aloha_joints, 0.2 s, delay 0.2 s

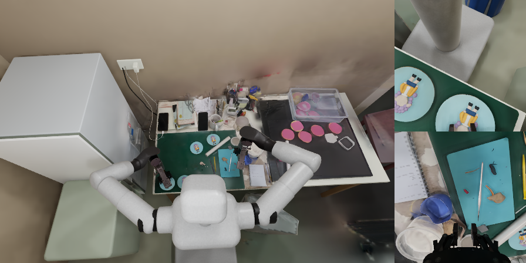R joints 106 51 -127 -99 -8 -27 60, 396 -255 130, 1 1 -100, 28 96 1, 21. L joints -88 53 127 -97 -1 -23 -55, 284 233 27, -29 -16 -94, -47 88 0, 27. Camera -90 19 1364, 48 -1 -88, -6 -100 -2
[-1.536, 0.922, 2.220, -1.686, -0.009, -0.403, -0.967, 0.39, 1.846, 0.887, -2.215, -1.727, -0.134, -0.478, 1.042, 0.30]

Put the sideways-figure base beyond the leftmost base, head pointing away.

[-1.510, 0.928, 2.194, -1.681, 0.000, -0.403, -0.975, 0.60, 1.846, 0.887, -2.215, -1.727, -0.134, -0.478, 1.042, 0.29]
